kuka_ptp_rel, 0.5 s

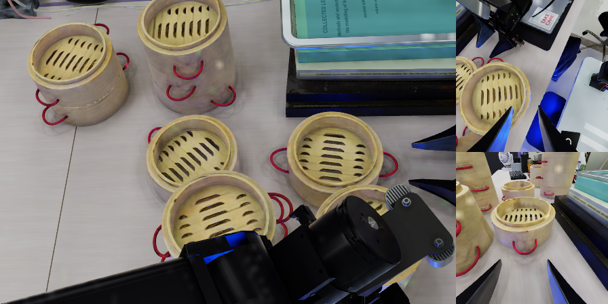R joints -7 121 64 -23 -73 -78, 380 -188 35, 18 94 -29, 98 -19 -2, 57. L joints -66 96 73 -28 -2 -4, 191 -99 134, 30 -55 -78, -88 -48 0, 37. Camera 1 0 725, 50 10 -86, 3 -100 -9

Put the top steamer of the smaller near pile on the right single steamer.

R: PTP_REL {A1 0.02, A2 0.15, A3 -0.03, A4 0.26, A5 0.06, A6 0.20}
R: GRIP(55.6)
L: PTP_REL {A1 -0.04, A2 0.14, A3 0.00, A4 -0.01, A5 -0.01, A6 -0.05}
L: GRIP(36.6)
